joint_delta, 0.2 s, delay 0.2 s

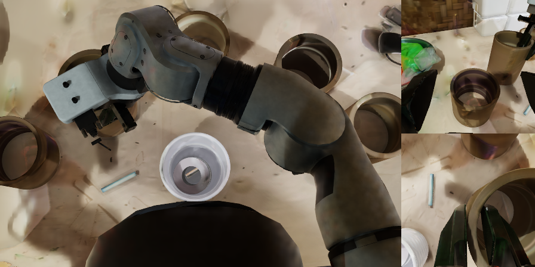R joints -94 -5 61 35 15 30 74, 248 128 106, -28 46 -85, 89 45 -5, 12. L joints 11 17 78 -42 -22 49 -82, 157 283 181, 91 -33 -25, -34 -94 2, 82. Camera 112 6 710, 17 -1 -99, -6 -100 0

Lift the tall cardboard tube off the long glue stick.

R504505502511491487484488
